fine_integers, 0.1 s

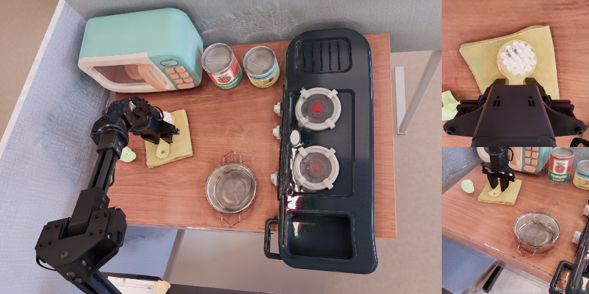R 371 97 27, 0 1 -100, 1 -100 -1, 21. Camera 148 -258 741, 26 29 -92, 8 -96 -28
37059,9736,2694,-31315,-159,-75,2057

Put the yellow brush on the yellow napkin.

37056,9753,2693,-31317,-171,-100,3554
